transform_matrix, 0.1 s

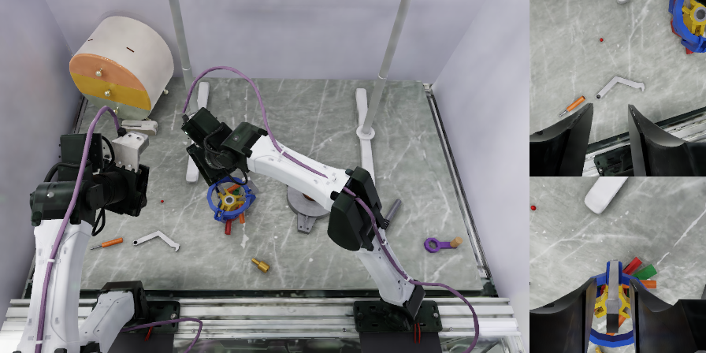R 321 133 132, 44 34 -83, 62 -78 1, 34. L 205 289 218, 59 -21 -78, -34 -94 0, 38. Camera -175 42 954, 51 -4 -86, -1 -100 4
right matrix: 0.648 0.623 0.438 0.321 0.525 -0.782 0.335 0.133 0.551 0.013 -0.834 0.132; gripper: 0.034
left matrix: 0.736 -0.337 0.587 0.205 -0.261 -0.942 -0.213 0.289 0.625 0.004 -0.781 0.218; gripper: 0.038

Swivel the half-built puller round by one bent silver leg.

right matrix: 0.637 0.609 0.472 0.324 0.484 -0.793 0.370 0.135 0.599 -0.007 -0.800 0.138; gripper: 0.035
left matrix: 0.736 -0.337 0.587 0.205 -0.262 -0.941 -0.213 0.289 0.625 0.003 -0.781 0.218; gripper: 0.039
